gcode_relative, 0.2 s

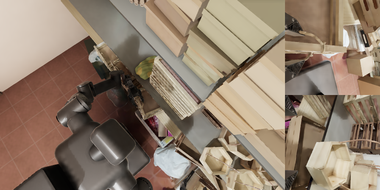R 273 -435 453, 76 32 -57, 39 -92 0, 103. L 341 182 166, -10 -63 -77, -97 23 -6, 52. Camera 156 -89 1531, 18 22 -96, 78 -63 0

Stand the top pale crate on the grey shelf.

T2 G91 G1 X0.0 Y-0.3 Z-4.0 A0.0 B0.0 C0.0 S51.6
